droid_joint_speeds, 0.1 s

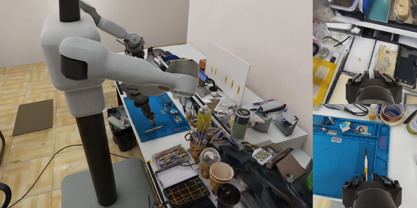R joints 15 68 -93 117 135 15 68, 313 -5 48, 32 6 -95, 18 -98 0, 19. L joints -14 -9 78 -82 -107 31 -16, 458 580 81, 41 12 -91, 28 -96 0, 15. Camera 21 -927 852, 26 78 -57, 95 -32 -1

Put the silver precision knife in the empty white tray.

[0.05, 0.13, -0.05, -0.09, 0.19, 0.15, -0.07, 0.80, 0.00, 0.00, 0.00, 0.00, 0.00, 0.00, 0.00, 0.82]
